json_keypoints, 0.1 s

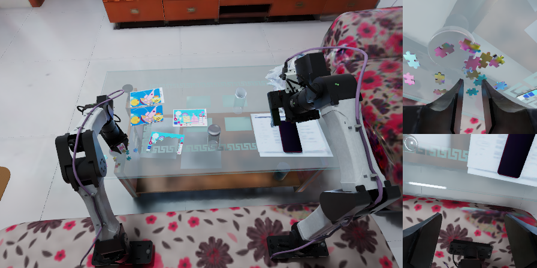R 326 -253 287, 48 7 -87, 15 -99 0, 85. L 399 358 24, 9 6 -99, 60 -80 1, 24. Camera -110 26 879, 56 -1 -83, -3 -100 -1
{"right": {"points": [267.9, -261.7, 392.0, 318.3, -201.1, 287.3, 333.7, -305.1, 287.3]}, "left": {"points": [388.1, 350.9, 142.9, 412.3, 340.5, 23.7, 385.7, 375.9, 23.5]}}

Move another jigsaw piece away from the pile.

{"right": {"points": [267.9, -261.7, 392.0, 318.1, -201.0, 287.3, 333.7, -305.2, 287.3]}, "left": {"points": [393.5, 347.1, 151.3, 423.1, 350.5, 32.7, 383.9, 375.6, 32.8]}}
